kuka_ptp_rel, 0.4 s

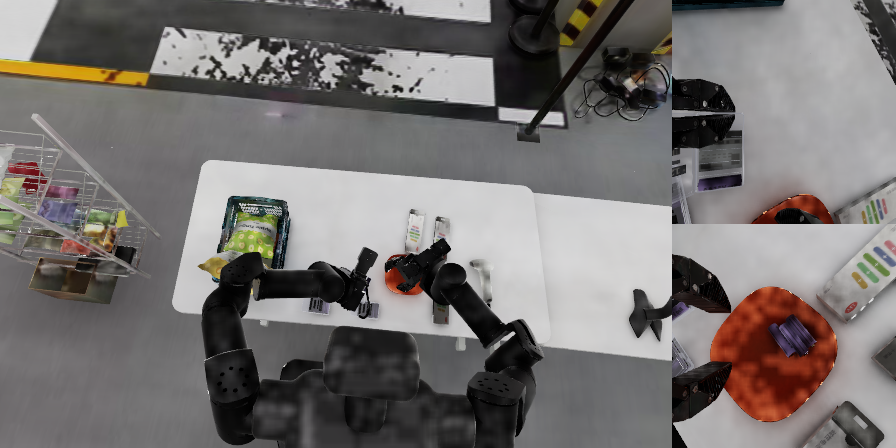R joints -32 -33 51 -82 -141 7 -68, 417 -128 58, 1 25 -97, -77 -62 -17, 57. L joints -62 24 -102 -93 107 21 70, 414 39 79, 47 8 -88, -32 -91 -26, 2. Camera 36 59 1457, 37 2 -93, 8 -100 1

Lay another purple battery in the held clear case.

R: PTP_REL {A1 -10.70, A2 0.78, A3 11.36, A4 6.58, A5 13.89, A6 19.00, A7 3.12}
R: GRIP(60.0)
L: GRIP(0.0)
